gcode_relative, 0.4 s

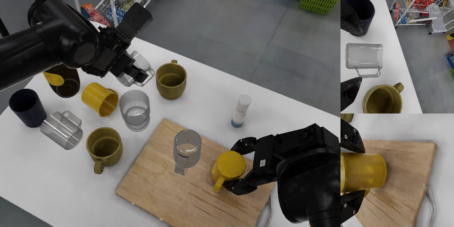R 516 9 53, -14 55 -82, -97 -23 1, 71. L 661 359 92, 56 12 -82, -20 -94 -27, 81. Camera 183 -15 837, 45 24 -86, 47 -88 0

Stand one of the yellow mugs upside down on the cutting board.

T1 G91 G1 X-0.4 Y0.2 Z-3.7 A0.1 B-0.1 C0.1 S29.8
T2 G91 G1 X0.0 Y0.0 Z0.0 A0.0 B0.0 C0.0 S80.6
